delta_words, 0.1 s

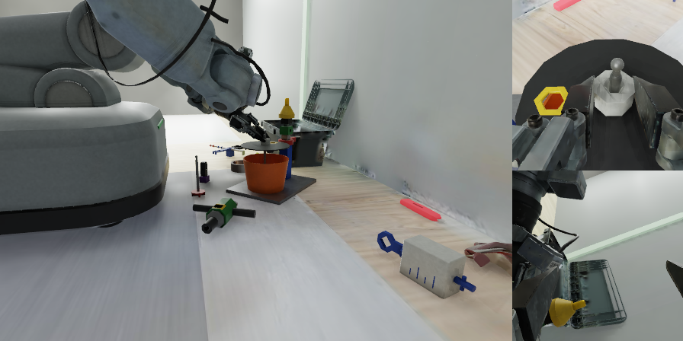R -36 -21 866, 6 -8 100, 27 -96 -9, 83. L 27 164 921, 72 49 -49, -56 0 -83, 28. Camera 331, 0 27 96, 100 0 0

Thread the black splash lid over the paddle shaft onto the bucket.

R right 0 tipaway 0 open 1 L right 1 down 21 away 2 tipaway 0 close 28
